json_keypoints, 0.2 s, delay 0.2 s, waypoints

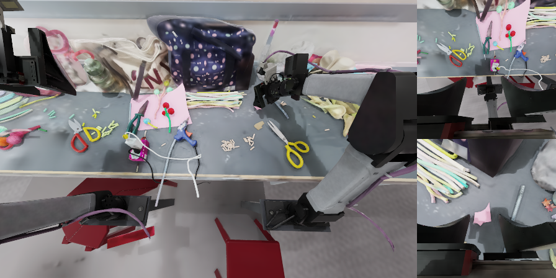R 487 -254 34, 55 38 -75, 59 -80 3, 74. L 270 363 317, 49 -1 -87, 1 -100 1, 87. Camera 46 -14 549, 40 2 -92, 2 -100 -1
{"right": {"points": [421.6, -300.1, 124.0, 459.3, -216.9, 33.2, 514.9, -292.1, 35.6]}, "left": {"points": [211.2, 363.8, 422.2, 270.2, 309.7, 318.0, 269.4, 416.7, 316.9]}}

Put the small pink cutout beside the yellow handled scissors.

{"right": {"points": [415.1, -300.1, 104.8, 447.1, -216.9, 11.9, 502.8, -292.2, 10.8]}, "left": {"points": [211.2, 363.8, 422.3, 270.4, 309.7, 318.2, 269.5, 416.6, 317.1]}}
